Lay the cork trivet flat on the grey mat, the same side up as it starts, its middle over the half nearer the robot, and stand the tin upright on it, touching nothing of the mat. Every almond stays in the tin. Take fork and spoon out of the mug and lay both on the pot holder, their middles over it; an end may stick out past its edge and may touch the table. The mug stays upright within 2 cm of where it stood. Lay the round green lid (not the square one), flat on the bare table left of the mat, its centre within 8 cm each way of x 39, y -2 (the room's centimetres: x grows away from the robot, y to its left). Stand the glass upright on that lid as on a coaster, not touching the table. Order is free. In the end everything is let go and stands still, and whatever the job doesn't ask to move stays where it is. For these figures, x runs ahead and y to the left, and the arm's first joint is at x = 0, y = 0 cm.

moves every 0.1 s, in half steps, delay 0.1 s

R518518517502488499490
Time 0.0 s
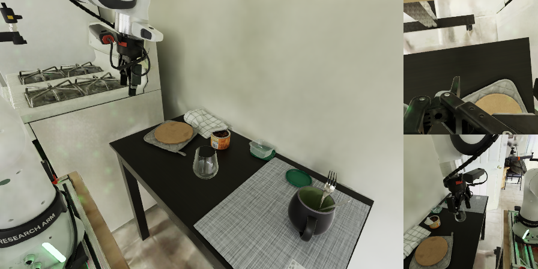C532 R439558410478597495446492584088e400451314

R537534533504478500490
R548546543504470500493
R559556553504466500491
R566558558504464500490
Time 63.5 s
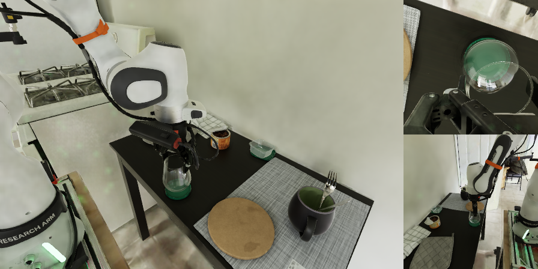C532 R480603368500600500415500552075e416451327

R505528504
R507524503
R507518503
R508514502500502500514
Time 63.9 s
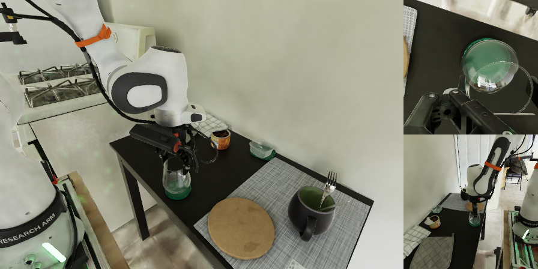C532 R480605369500600501415499552075e418451328

R508512502500502500513
R508510502500502500513
R507510500498502501507
R504510500
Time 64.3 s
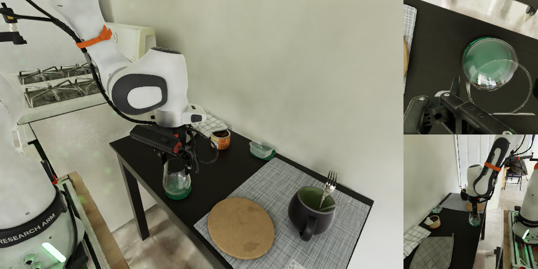C532 R480606369500600501415500552088e419452328

R504508500
R506504501
hold
hold
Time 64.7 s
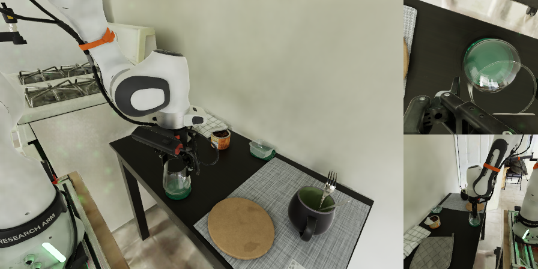C532 R481607369500600500415499553088e421452329

hold
R497498499
R496498500
R496498500
R497498499
R496498498
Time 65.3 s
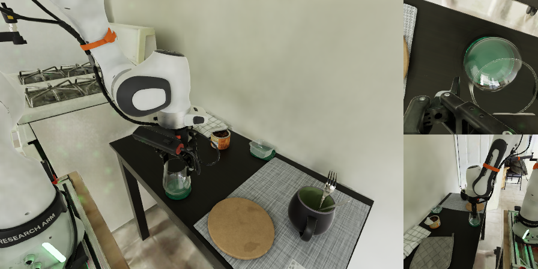C532 R481607369500600500415499553088e422452329

R498498497
R498498497
R498498497
R498498497
R498498497
R498498497
R496498498
R496498498
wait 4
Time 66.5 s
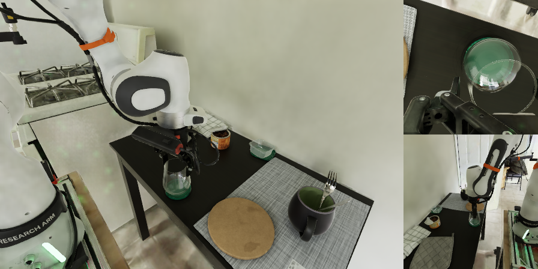C532 R481607369500600500415499553088e422452329

hold
hold
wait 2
R504454500
R507406500
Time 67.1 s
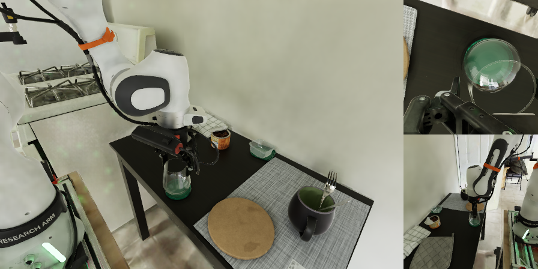C532 R481607369499600500415500553088e420452328

R536396494503502498495
R563402492506504494495
R580424486507506493500
R563458487506504499500
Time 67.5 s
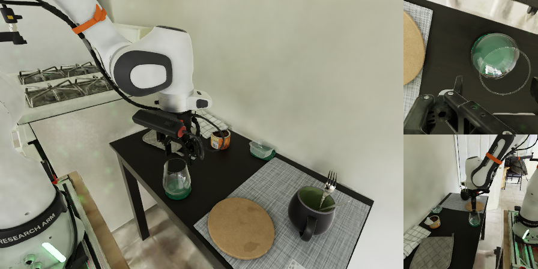C532 R485594367501600500416501555083e410451324

R570478485506504501495
R580490486504504502495
R595494483504506500500
R586500487
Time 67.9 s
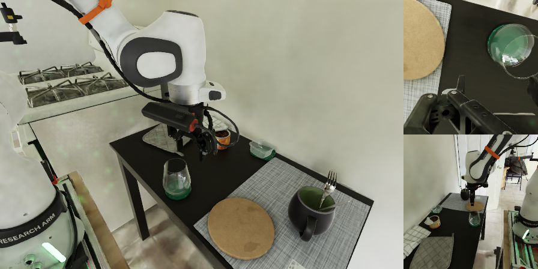C532 R494588365504600502419502558078e409451322

R590504486503504501495
R597504485504504502495
R606502481503504501500
R591506484
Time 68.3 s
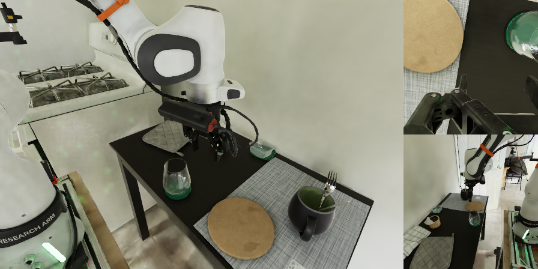C532 R505586362505600504421502562073e415451323

R593506483501504502495
R595508483501504502495
R607504479503506501500
R592508481
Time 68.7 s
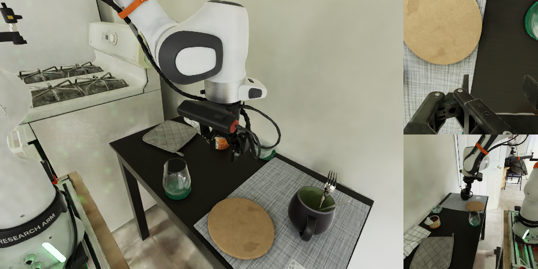C532 R517584360507600505424502565068e422452324

R595508479501504502495
R598510479501504502495
R607508479503504501500
R592512481
